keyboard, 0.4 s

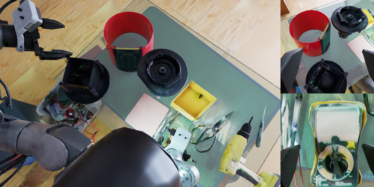R 121 736 9, 18 93 33, 86 1 -51, 82. L -197 433 267, 78 57 27, 34 -2 -94, 82. Camera 765, 0 96 27, 100 0 0

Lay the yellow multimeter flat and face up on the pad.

R> d1 f4 w1 x40
